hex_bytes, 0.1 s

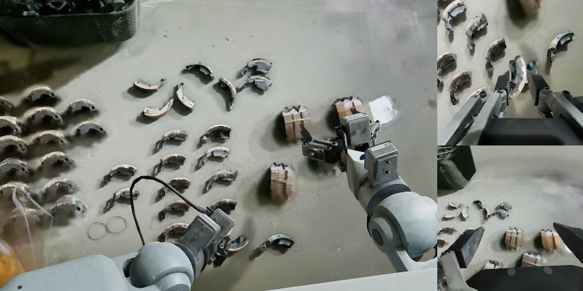R 202 975 327, -24 59 77, 96 1 29, 101. L 8 1117 125, 32 89 32, 77 -5 -64, 25. Camera 1194, 0 96 27, 100 0 0

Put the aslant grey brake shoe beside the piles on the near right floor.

8008008008008008000007E585B8087E47EB834FFF
